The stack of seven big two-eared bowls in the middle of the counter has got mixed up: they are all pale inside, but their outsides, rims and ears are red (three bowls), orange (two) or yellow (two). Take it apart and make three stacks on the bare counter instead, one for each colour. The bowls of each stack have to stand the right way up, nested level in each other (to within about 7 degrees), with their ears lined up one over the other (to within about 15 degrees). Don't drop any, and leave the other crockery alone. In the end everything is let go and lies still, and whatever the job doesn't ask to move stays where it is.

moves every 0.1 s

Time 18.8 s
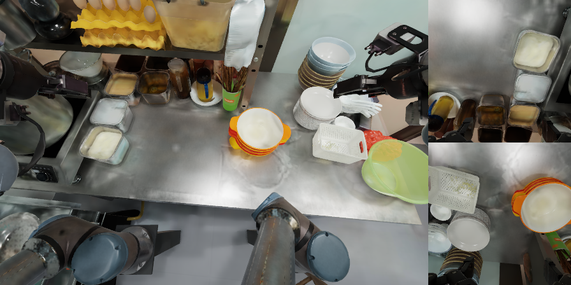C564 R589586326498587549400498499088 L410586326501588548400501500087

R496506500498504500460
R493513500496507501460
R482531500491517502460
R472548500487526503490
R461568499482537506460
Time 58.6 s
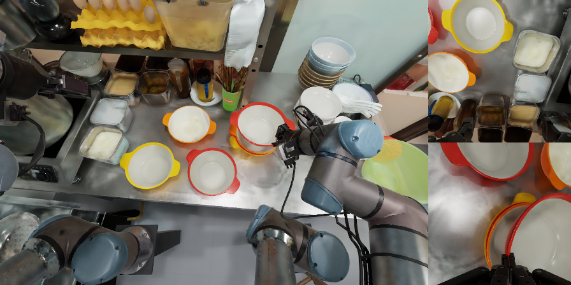C564 R558643317483590540466457583002 L410586326501588548400501500087

hold
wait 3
R492501494500501500498
R485501489500503500498
R466501475500508500498
R450501462500512500498
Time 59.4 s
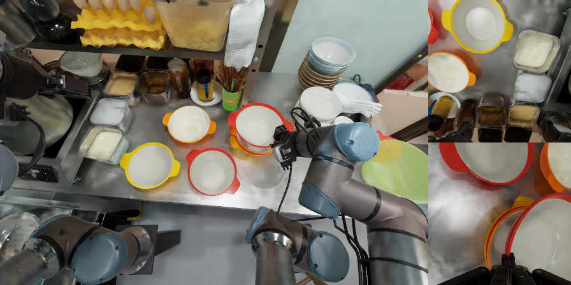C564 R554642315484590540467457584002 L410586326501588548400501500087

R436501452500515500498
R427501446500517500498
R424501444501518500498
R424501444501518500498
R423503444501518500498
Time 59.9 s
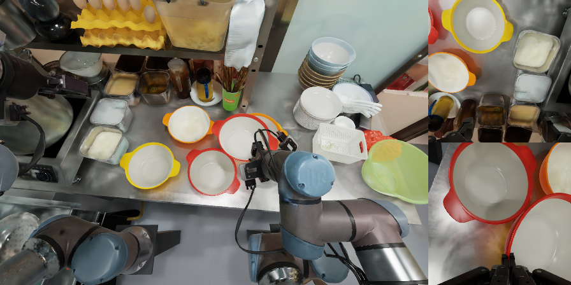C564 R533643300492590542482457589002 L410586326501588548400501500087

R422504444501519500498
R417508443501520500498
R413513441501520500498
R421528446502518500498
R430543453502516500498
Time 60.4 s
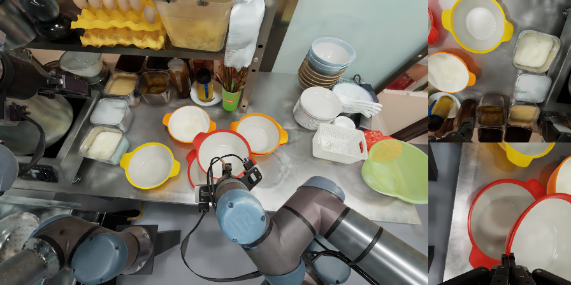C564 R508647283500591542499458591002 L410586326501588548400501500087

R450554465502512500498
R467561477501508500498
R481556486501505500498
R492549492
R497537496
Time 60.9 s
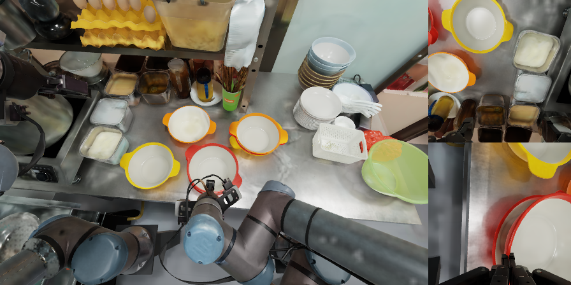C564 R498662276504590543507457590002 L410586326501588548400501500087

R500527498
R501517499
R501510499
R501506499
R501503500
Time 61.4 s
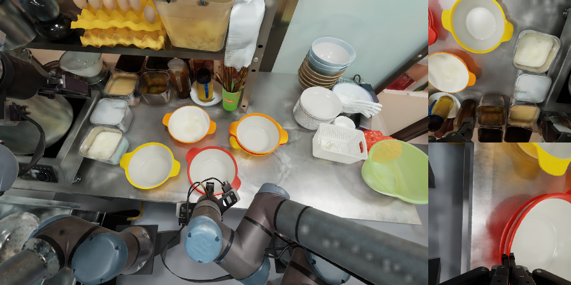C564 R498668276504590543507456590002 L410586326501588548400501500087

R501502500
hold
hold
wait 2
R501500500500500500526
R501500500500500500526
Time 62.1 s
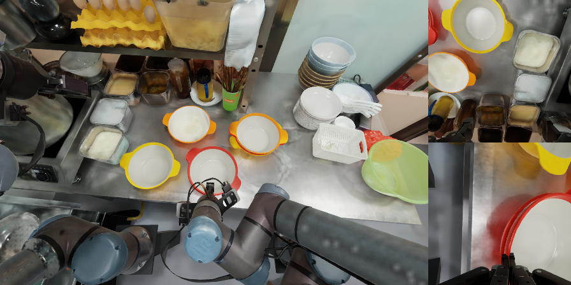C564 R498668276504590543507456590002 L410586326501588548400501500087

R500500500500500500526
R500499500500500500526
R500492496500500500514
R500485493
R503470491499500500500
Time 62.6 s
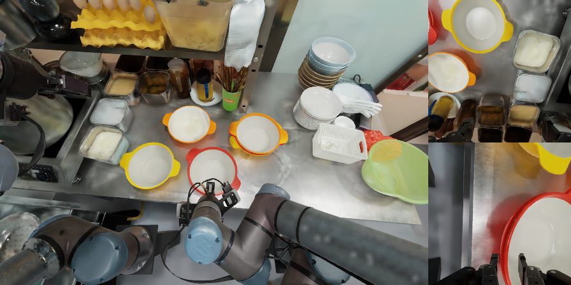C564 R498667275504590543507456590028 L410586326501588548400501500087

R507457490498500500500
R525458512494501501500
R542463533491503501500
R558471555488504502500
R568478568486505502500
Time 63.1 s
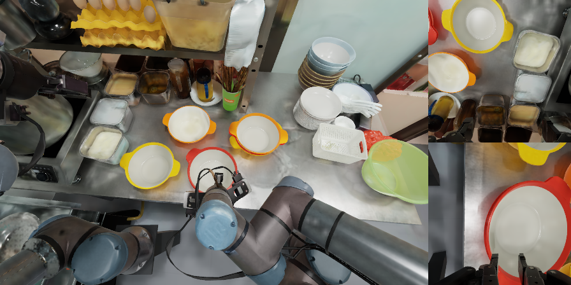C564 R507656281505593537509463592028 L410586326501588548400501500087

R573482576485505502500
R576484580485505503500
R577485581485505503500
R578486582485505503500
R573487576486504503500
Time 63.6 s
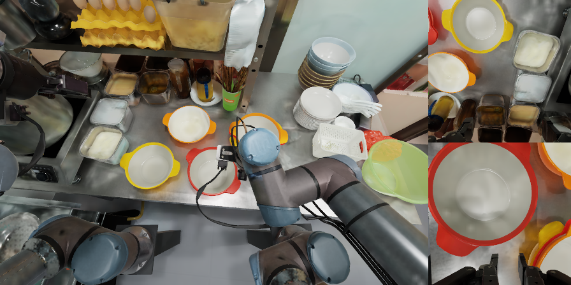C564 R529652305504598522515478596028 L410586326501588548400501500087

R567489570486504503500
R555490557489503503500
R545492546491503502500
R532494533494502502500
R523496524495501501500
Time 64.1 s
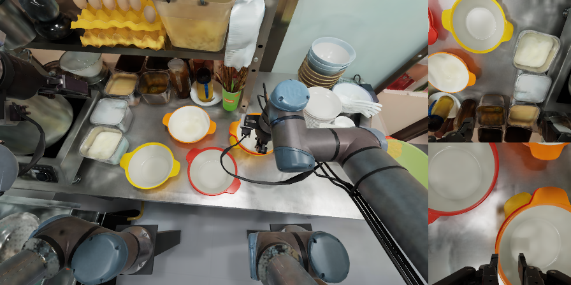C564 R545649321503599511519489598028 L410586326501588548400501500087

R514497515497501501500
R508498509
R504498505
R502499502
hold
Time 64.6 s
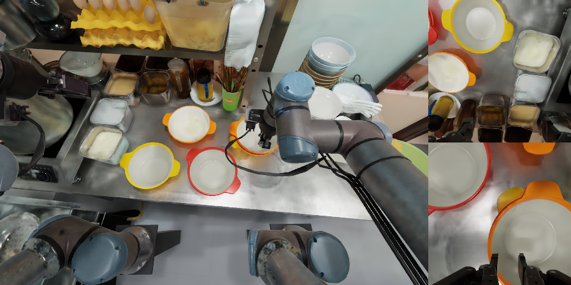C564 R548649324502600508520491598028 L410586326501588548400501500087

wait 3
R498506495
R496513490500501500500
R494529483500502500500
R492544478500503500500
R493548481
R495548485
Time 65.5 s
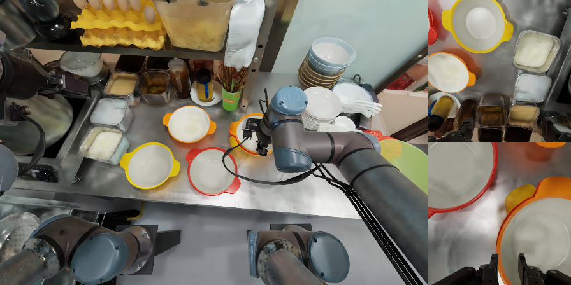C564 R546657319502600508521491597028 L410586326501588548400501500087

R497539491
R498529494
R499519497
R499511498
R500506499
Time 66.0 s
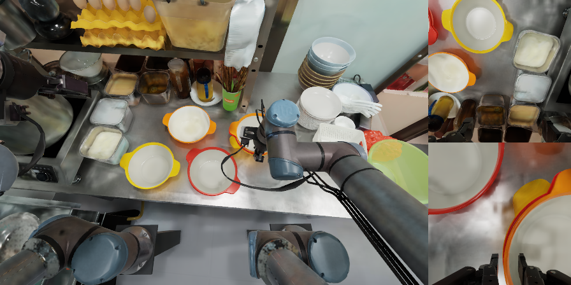C564 R546666318502600508522492597028 L410586326501588548400501500087

R500503499
hold
hold
hold
R500501500500500500472
R500501500500500500472
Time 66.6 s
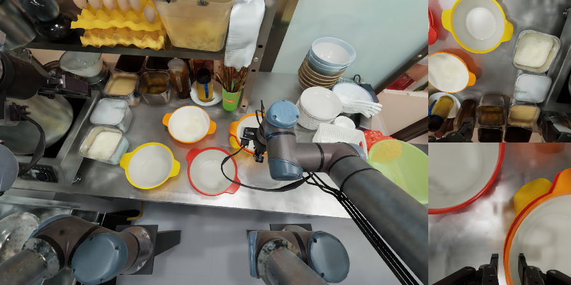C564 R546666318502600508522492597028 L410586326501588548400501500087

R500501500500500500472
hold
R500501500500500500485
R500501500500500500493
R500496500500500500493
R499492499500500500493
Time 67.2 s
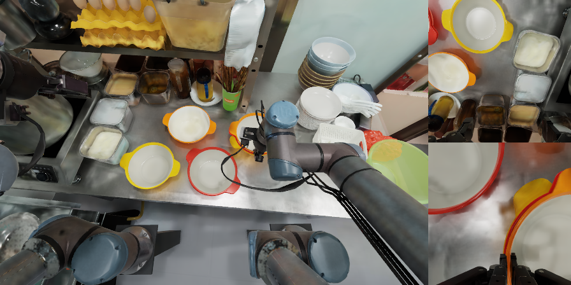C564 R546666318502600508522491597007 L410586326501588548400501500087

R500485499506500499493
R500479500512500497493
R499473501522500495493
R499471500530500493494
R495462501530500493495
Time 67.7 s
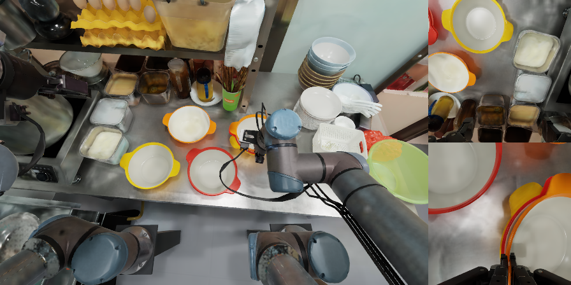C564 R546661318506597523521476595004 L410586326501588548400501500087

R492454501528500494495
R490455502520500496496
R489458502513500498496
R491468502507500499496
R493476502504500500496
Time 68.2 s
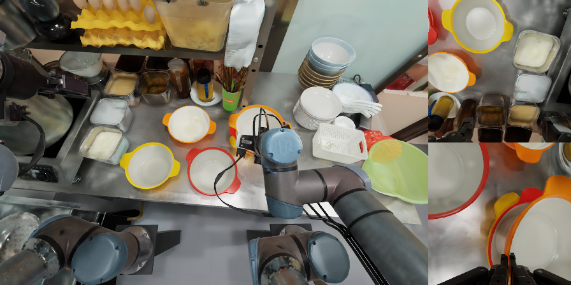C564 R543649318510590542520457588004 L410586326501588548400501500087

R495484501
R497490501
R498494501
R499496501
R499497501
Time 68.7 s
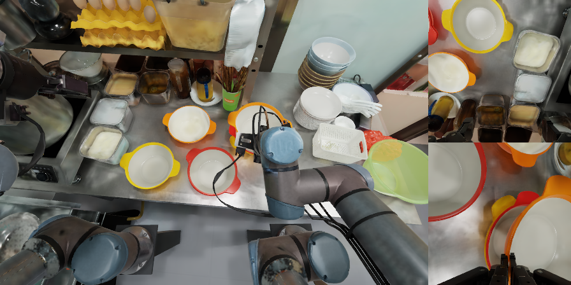C564 R542646318510590543520456588004 L410586326501588548400501500087

R499497501
R499497501
R499497501
R499498500
R500498500
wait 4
R492500502
R484500504
R462501508
R443501512500501500496
R422502516
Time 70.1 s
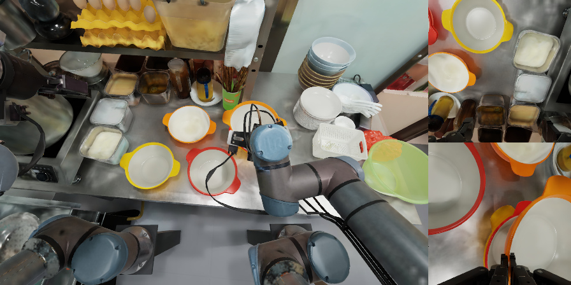C564 R535646320510590543520456588004 L410586326501588548400501500087

R406503519
R395503521
R388504522500501500496
R385505522
R384505521500502500496
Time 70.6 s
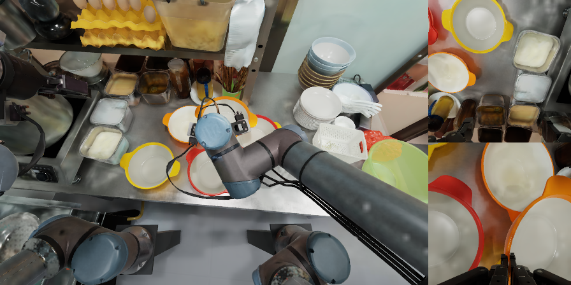C564 R505646327510590542521456587004 L410586326501588548400501500087

R385508521
R387511520
R402525517
R418539514
R443550509
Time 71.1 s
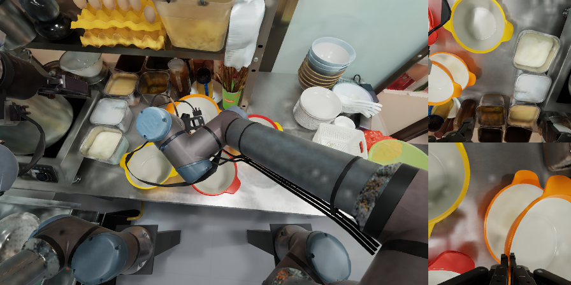C564 R474651333511590542522456587004 L410586326501588548400501500087

R463557506
R479552503
R489545501
R495534500
R498526499
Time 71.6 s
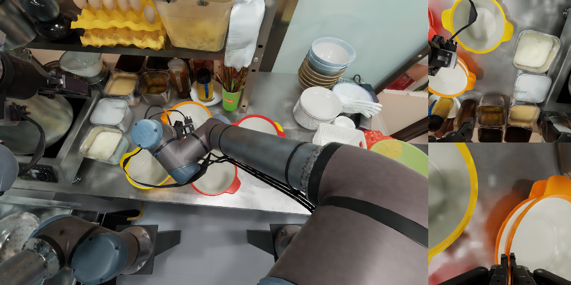C564 R467665335511590542522456587004 L410586326501588548400501500087

R499517499
R499511499
R500507499
R500505499
R500504499
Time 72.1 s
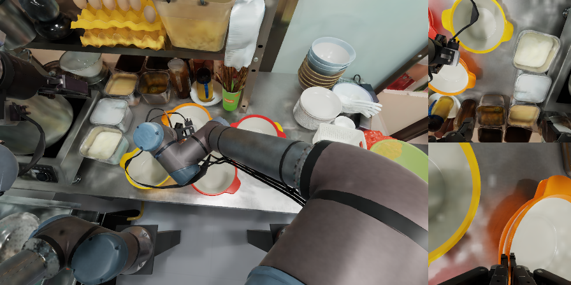C564 R466668335511590542522456587004 L410586326501588548400501500087

R500503499
R500503499
R500502499
hold
hold
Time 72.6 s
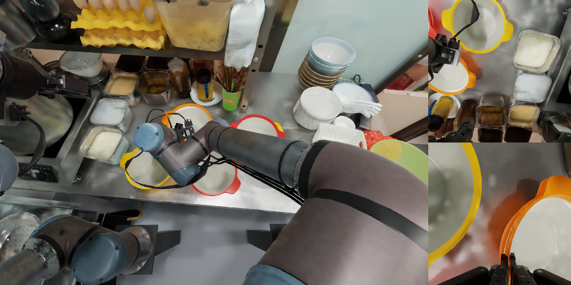C564 R466668334511590542522456587004 L410586326501588548400501500087

hold
hold
R500500500500501500524
R500499500500501500524
R500499500500500500524
R500499500500500500524
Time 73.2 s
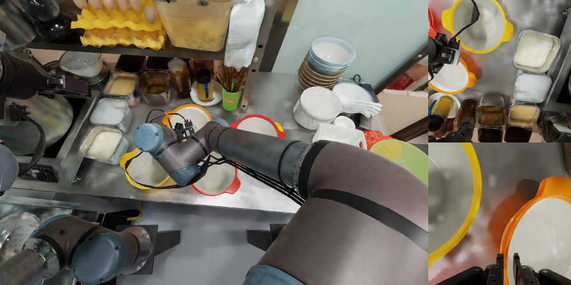C564 R467668334511590542523456587021 L410586326501588548400501500087

R499491496500500500513
R498484492
R504469485499498500500
R510455480498497500500
R539459482495491501500
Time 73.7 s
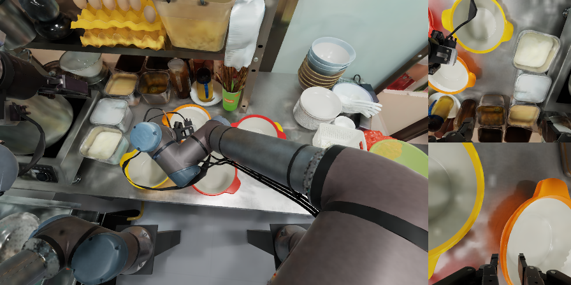C564 R467662331511590542522457588028 L410586326501588548400501500087

R566467484492485501500
R591477489489480501500
R607485492488477501500
R614489493487475501500
R618491493487474501500
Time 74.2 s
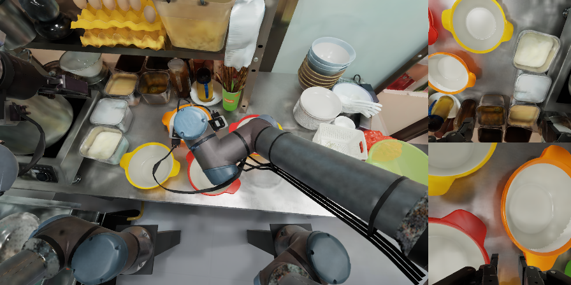C564 R494655328503594533504467594028 L410586326501588548400501500087

R619493493487474500500
R620493493487474500500
R620493493487474499500
R620493493487474499500
R612494493488476498500
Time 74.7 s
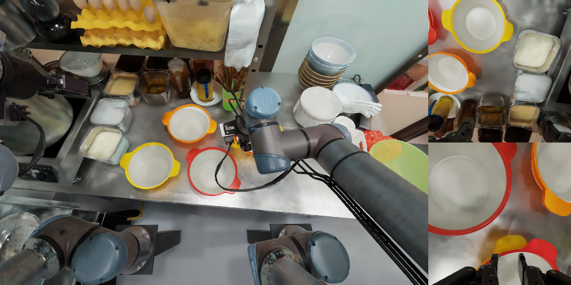C564 R530653327497598519477481596028 L410586326501588548400501500087

R605494494489477498500
R586495494491481498500
R571496495493485498500
R551496497495489499500
R536496498497493499500
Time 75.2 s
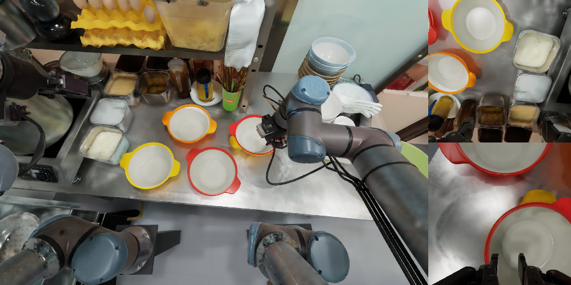C564 R555652325496600509459490591028 L410586326501588548400501500087

R522497499498495499500
R513497500
R507498500
R504498500
R502499500
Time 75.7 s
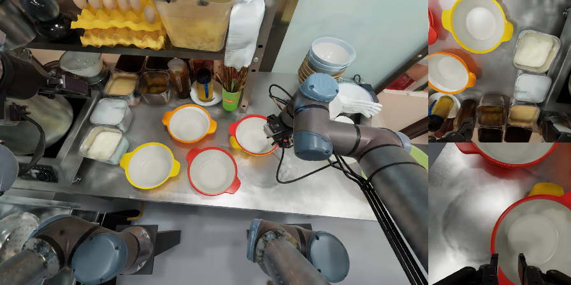C564 R559652325497600507456492590028 L410586326501588548400501500087

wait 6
R502506496
R503513491
R505530486
R506545482
R505549485
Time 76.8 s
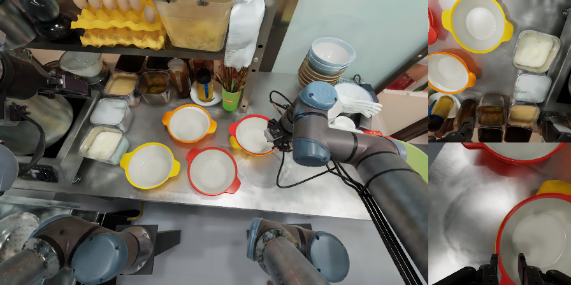C564 R560657322497600508456492590028 L410586326501588548400501500087

R504549488
R502540492
R501530495
R500519497
R500512498
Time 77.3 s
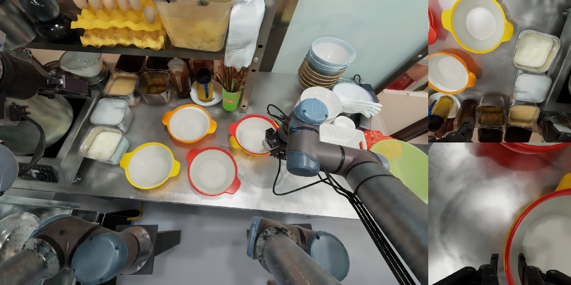C564 R561668320497600508456492590028 L410586326501588548400501500087

R500507499
R499504499
R499503500
R499502500
hold
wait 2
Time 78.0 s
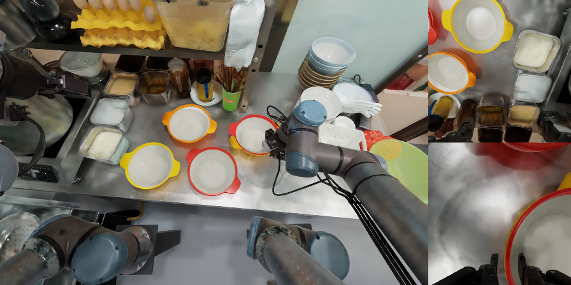C564 R561669320497600508456492590028 L410586326501588548400501500087

R499502499500500501472
R499502499500500501472
R500502499500500501472
R500502499
R501502500500500500485
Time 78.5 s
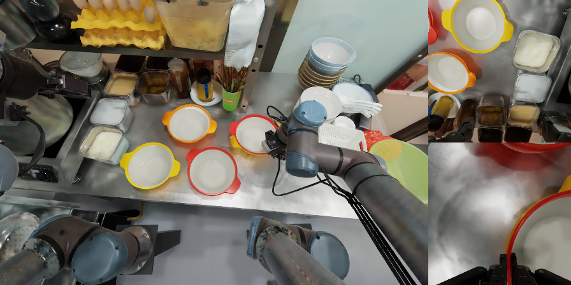C564 R561670320496600508456491590007 L410586326501588548400501500087

R501501500500501500493
R501496500500501500494
R501491499500501500494
R501484499505500502494
R501478500511500505494
